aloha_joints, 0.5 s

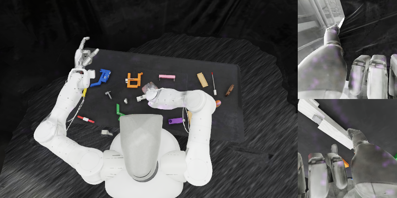R joints 95 -10 -44 85 -74 -2 -34, 459 -14 46, 5 -16 -99, -96 -28 0, 40, tips -48 -71 200, -46 -120 200, -24 -78 98, -3 -82 92, 18 -87 80. L joints 68 -62 14 80 -13 -17 18, 630 296 384, 60 -79 15, 80 57 -19, 95, tips -58 42 199, -60 154 197, -25 75 101, -5 78 96, 15 80 86. Camera 42 -27 1288, 30 1 -96, 2 -100 -1
[1.184, -1.079, 0.250, 1.399, -0.234, -0.304, 0.307, 1.00, -0.058, 0.042, 0.199, -0.060, 0.154, 0.197, -0.025, 0.075, 0.101, -0.005, 0.078, 0.096, 0.015, 0.080, 0.086, 1.650, -0.181, -0.775, 1.484, -1.294, -0.034, -0.602, 0.42, -0.048, -0.071, 0.200, -0.046, -0.120, 0.200, -0.024, -0.078, 0.098, -0.003, -0.082, 0.092, 0.018, -0.087, 0.080]

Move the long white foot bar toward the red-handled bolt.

[1.184, -1.079, 0.250, 1.399, -0.234, -0.304, 0.307, 1.00, -0.058, 0.042, 0.199, -0.060, 0.154, 0.197, -0.025, 0.075, 0.101, -0.005, 0.078, 0.096, 0.015, 0.081, 0.086, 1.614, -0.139, -0.826, 1.424, -1.281, -0.085, -0.580, 0.45, -0.048, -0.071, 0.200, -0.046, -0.120, 0.200, -0.024, -0.078, 0.098, -0.003, -0.082, 0.092, 0.018, -0.087, 0.080]
